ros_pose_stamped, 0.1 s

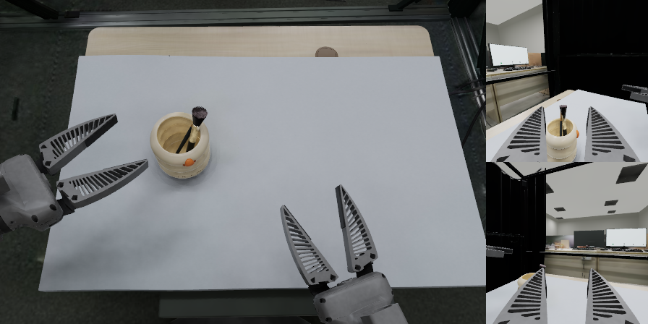R 435 -104 180, 94 33 9, 34 -94 -1, 78. L 524 171 202, 57 -80 -17, -82 -58 0, 79. Camera 268 15 738, 39 -3 -92, -2 -100 2
right_pose: {position: {x: 0.4354, y: -0.1039, z: 0.1803}, orientation: {x: -0.666, y: -0.113, z: -0.726, w: 0.128}}
right_gripper: {position: 0.0783}
left_pose: {position: {x: 0.5239, y: 0.1712, z: 0.2020}, orientation: {x: 0.679, y: -0.351, z: 0.574, w: 0.296}}
left_gripper: {position: 0.0786}

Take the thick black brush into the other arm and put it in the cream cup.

right_pose: {position: {x: 0.4355, y: -0.1039, z: 0.1803}, orientation: {x: -0.666, y: -0.114, z: -0.726, w: 0.128}}
right_gripper: {position: 0.0805}
left_pose: {position: {x: 0.5218, y: 0.1704, z: 0.1999}, orientation: {x: 0.679, y: -0.354, z: 0.571, w: 0.295}}
left_gripper: {position: 0.0802}
